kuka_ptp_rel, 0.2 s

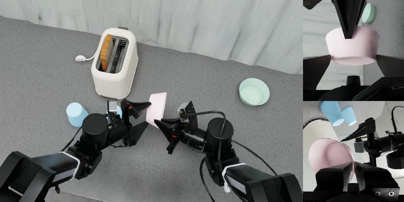R joints 16 101 35 52 -50 16, 347 -15 226, 38 91 -16, -78 41 47, 4. L joints -22 100 33 53 27 -96, 372 20 211, 63 -74 -24, -34 2 -94, 83. Camera 64 -4 991, 41 2 -91, 9 -100 2

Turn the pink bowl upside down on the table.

R: PTP_REL {A1 0.07, A2 0.06, A3 -0.13, A4 0.21, A5 0.14, A6 0.02}
R: GRIP(0.0)
L: PTP_REL {A1 -0.16, A2 1.28, A3 1.22, A4 0.06, A5 -0.16, A6 -0.04}
L: GRIP(83.4)
